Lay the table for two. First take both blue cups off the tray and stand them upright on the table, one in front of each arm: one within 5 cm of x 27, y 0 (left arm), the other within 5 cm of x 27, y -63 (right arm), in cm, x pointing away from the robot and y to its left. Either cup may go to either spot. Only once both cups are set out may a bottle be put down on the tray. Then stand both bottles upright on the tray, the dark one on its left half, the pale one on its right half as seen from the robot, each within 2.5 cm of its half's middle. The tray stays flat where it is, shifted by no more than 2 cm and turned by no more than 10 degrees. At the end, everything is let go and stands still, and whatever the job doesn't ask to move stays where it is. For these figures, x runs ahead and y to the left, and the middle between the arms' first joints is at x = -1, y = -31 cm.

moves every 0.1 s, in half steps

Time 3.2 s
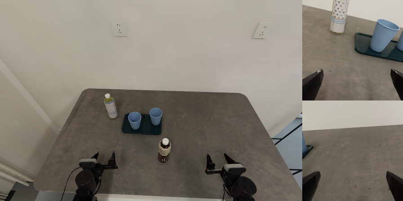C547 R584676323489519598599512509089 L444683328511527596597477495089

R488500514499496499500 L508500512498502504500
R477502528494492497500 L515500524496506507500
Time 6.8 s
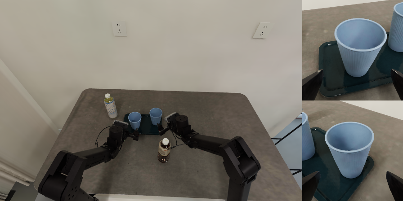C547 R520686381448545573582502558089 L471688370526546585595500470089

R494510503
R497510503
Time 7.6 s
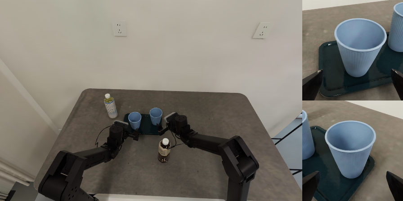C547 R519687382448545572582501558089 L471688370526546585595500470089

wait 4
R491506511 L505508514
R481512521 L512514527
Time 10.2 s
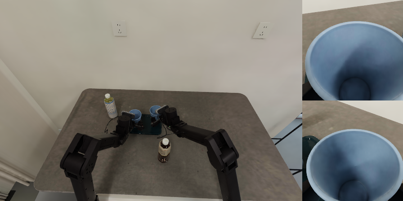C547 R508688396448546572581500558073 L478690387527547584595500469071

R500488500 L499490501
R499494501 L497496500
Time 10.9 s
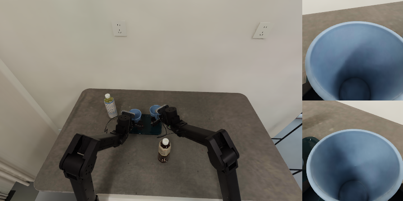C547 R508687396448546572581500558073 L478689387527547584595501469071

hold
hold
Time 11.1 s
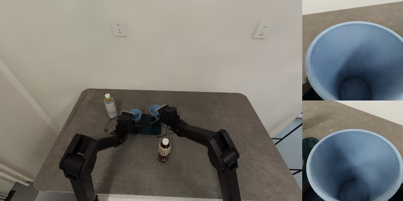C547 R508687396448546572581500558073 L478689387527547584595501469071

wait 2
R516500491500504500490 L493498493
R529500481500506500490 L486498483
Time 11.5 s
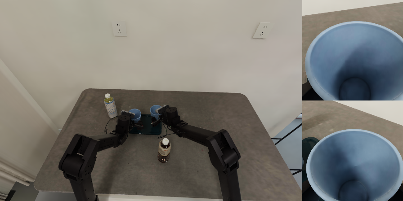C547 R510686395448546572581501558073 L477689386527546585595501470071

R549500470500510500490 L477500472500498500490
R560500462501512499490 L474504467
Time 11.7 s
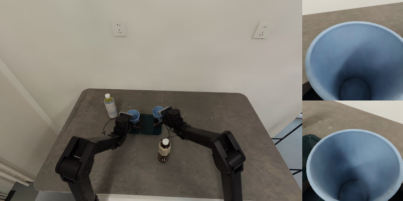C547 R514686391450546573583501556073 L475689384526546585596501471071

R558500465501512499490 L477502470500498500490
R556500463501512499490 L474502467500498500490
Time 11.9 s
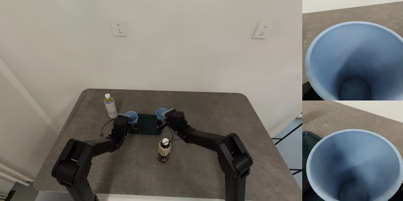C547 R520686387453546575585501553073 L473689381525546585596501472071

R561502459500512500490 L470500460
R565502458500512500490 L466502455500498500490
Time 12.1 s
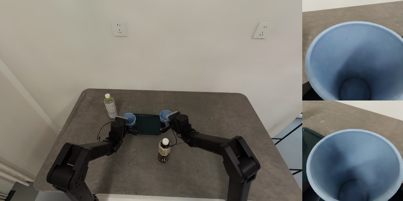C547 R525686383455546577586501550073 L469688377524546586596500473071

R546500473500510500490 L480502470
R545500472501510499490 L478502468499498501490
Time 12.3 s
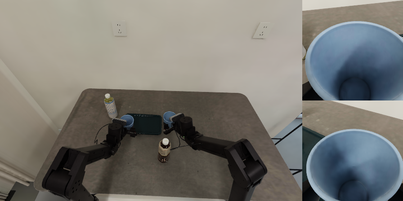C547 R530685380457546578588501548073 L467688374523546586597500474071

R553502463500510500490 L473500460
R566502457500512500490 L466502452
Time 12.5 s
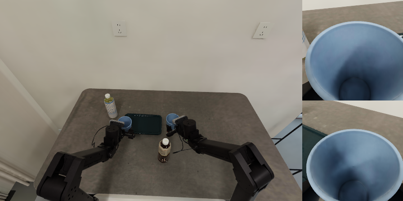C547 R535685376459546579589501545073 L464687370522545587597500475071

R545500472500510500490 L477506467499500501490
R543500470501510499490 L478508465
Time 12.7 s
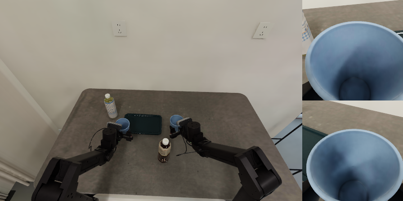C547 R539685374462545581591502542073 L462687367521545586597501476071

R553502460500510497490 L473506460499500501490
R566502454499512499490 L467502454499498501490
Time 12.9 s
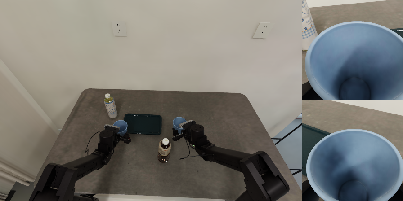C547 R544685369464545582592501540073 L459687363520545587597501477071

R546502470499510499490 L480504467
R543504470499510499490 L478508465
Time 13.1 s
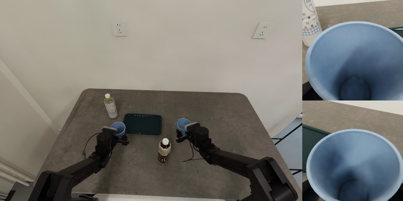C547 R549684367467545583593501537073 L456687360519545587598501478071

R552506459499510499490 L471508458497500500490
R565504452499512499490 L467508451
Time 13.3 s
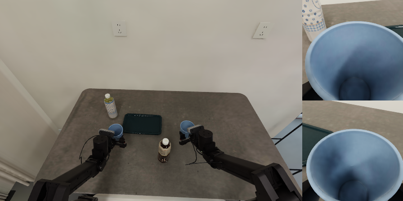C547 R554684363470545584594501533073 L453687357518545587598501479071

R545504469500510500490 L481508466
R543506467499508499490 L481508466497500500490
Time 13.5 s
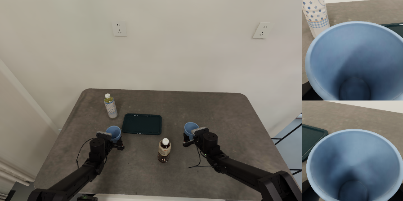C547 R559684360472545585595501530073 L451687354518545588598500480071

R554506458499510499490 L474506458
R564506451499512499490 L467508451499498501490
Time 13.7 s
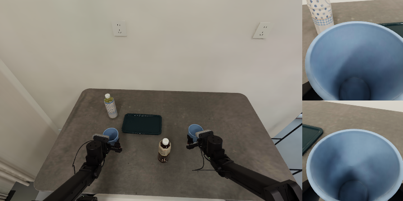C547 R564684356476544586596501526073 L448686350517544588598500481071

R541508464497508497490 L481510466
R539510463497506497490 L484510468
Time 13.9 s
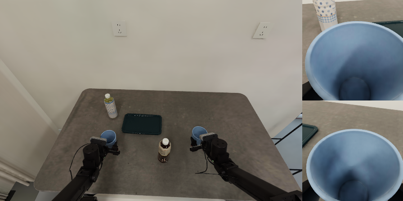C547 R568684353478544587597501524073 L446687347516544588598501482071

R551508458497508497490 L481508466496502501490
R562508449497510497490 L477510458
